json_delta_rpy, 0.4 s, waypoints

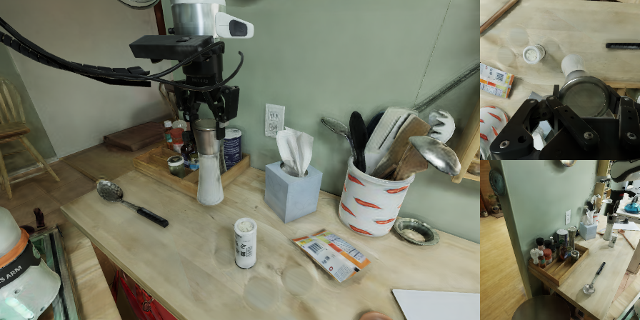R 410 -169 290, -4 -2 -100, -29 96 0, 65. Camera 178 -556 478, 55 67 -50, 77 -64 -2

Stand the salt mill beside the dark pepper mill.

{"arm": {"position": {"x": 69.5, "y": 157.1, "z": -32.3}, "rotation": {"roll": 0.5, "pitch": -2.0, "yaw": -0.8}, "grip": 0.28}}
